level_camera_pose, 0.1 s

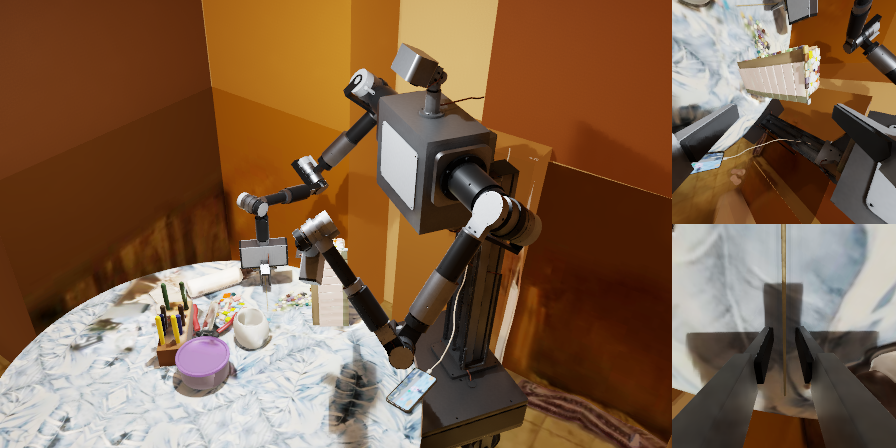R -235 1373 1664, -1 100 0, -99 -1 -14, 18. L -37 1049 1363, 14 72 68, 14 -70 70, 81. Camera 1386, 0 56 83, 100 0 0
R441843666499600500401499486018 L491762591514572568514430570081

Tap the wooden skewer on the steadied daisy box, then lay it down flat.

R441842666499600501401499486018 L491762591514572568514430570082
